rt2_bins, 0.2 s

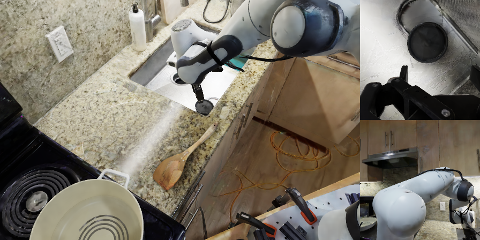R 680 77 121, -5 -21 -98, -99 14 2, 82. Camera 22 424 939, 55 -22 -80, -38 -93 0

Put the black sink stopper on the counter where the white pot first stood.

0 127 129 107 129 128 131 1
